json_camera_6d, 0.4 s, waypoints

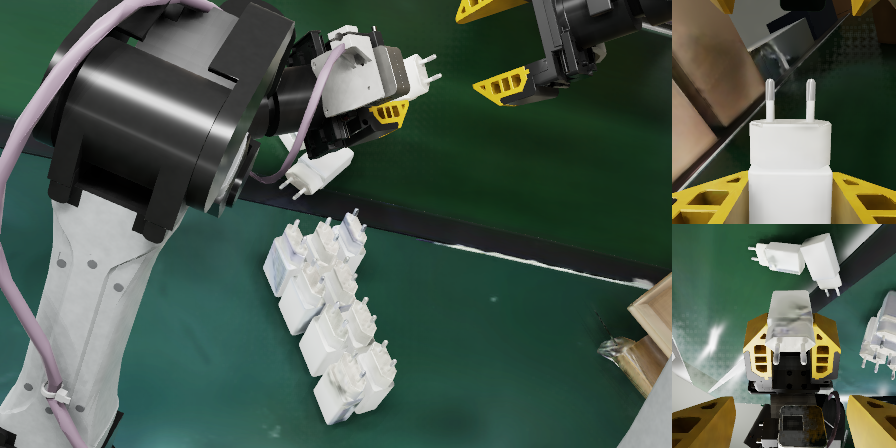R 125 -153 757, -82 21 54, 23 97 -4, 55. L 51 -130 812, 85 -20 48, 26 96 -5, 34. Camera 704, 27 -55 -79
{"right": {"position": [0.125, -0.153, 0.757], "rotation": [0.532, -0.091, 0.842, 0.228, 0.973, -0.038], "gripper": 0.055}, "left": {"position": [0.051, -0.130, 0.812], "rotation": [0.453, -0.168, -0.875, 0.258, 0.965, -0.051], "gripper": 0.034}}

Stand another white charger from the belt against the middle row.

{"right": {"position": [0.126, -0.153, 0.757], "rotation": [0.531, -0.091, 0.843, 0.226, 0.973, -0.037], "gripper": 0.056}, "left": {"position": [0.050, -0.130, 0.807], "rotation": [0.441, -0.140, -0.886, 0.233, 0.972, -0.038], "gripper": 0.000}}
